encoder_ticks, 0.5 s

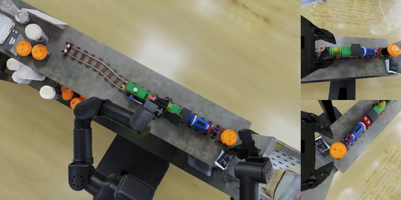R joints -137 -53 130 -90 -70 62 46, 515 -341 161, 18 19 -97, 74 -67 0, 94. L joints -98 34 -77 -116 19 84 -67, 488 57 172, 24 -23 -94, -97 -6 -23, 48. Camera 389 102 1438, 6 4 -100, 52 -85 0
490,1448,3531,1021,1247,2749,2575,94,932,2430,1173,733,2264,2999,1282,48

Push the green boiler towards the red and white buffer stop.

490,1448,3531,1021,1247,2749,2575,95,902,2337,1145,820,2262,3022,1269,2
